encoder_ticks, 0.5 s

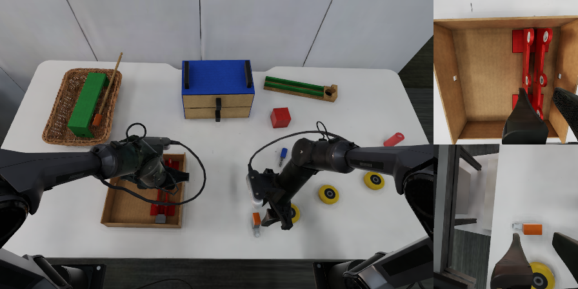R joints 24 100 -39 31 47 -92, 157 -137 68, -33 31 -89, 94 9 -32, 51. L joints -38 101 -45 7 32 -41, 238 134 71, 12 -2 -99, -4 -100 1, 42. Camera 0 10 733, 47 -4 -88, -2 -100 3
2323,3188,1605,2399,2577,997,51,1613,3196,1532,2124,2415,1580,42

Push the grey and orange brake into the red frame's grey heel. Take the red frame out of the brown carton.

2352,3243,1638,2469,2489,947,51,1617,3244,1538,2133,2362,1573,42
